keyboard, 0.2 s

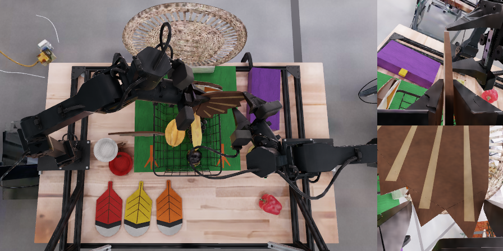R 147 578 140, -40 29 87, 20 -90 39, 66. L 45 543 146, 88 48 -1, 18 -35 -92, 6. Camera 920, 1 99 13, 100 -1 0

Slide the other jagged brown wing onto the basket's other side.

R> z14 L> x6
